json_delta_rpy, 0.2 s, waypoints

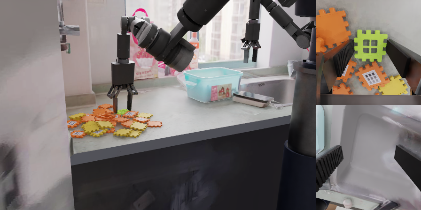R 464 -414 137, -1 4 -100, -3 -100 -4, 75. L 646 281 14, 10 -3 -99, -26 -97 0, 53. Camera -306 1113 409, 65 -71 -29, -74 -67 0

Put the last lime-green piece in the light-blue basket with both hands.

{"right": {"position": {"x": 0.0, "y": 0.1, "z": 0.1}, "rotation": {"roll": 0.0, "pitch": 0.0, "yaw": 0.1}}, "left": {"position": {"x": 3.7, "y": -1.8, "z": 1.2}, "grip": 0.50}}
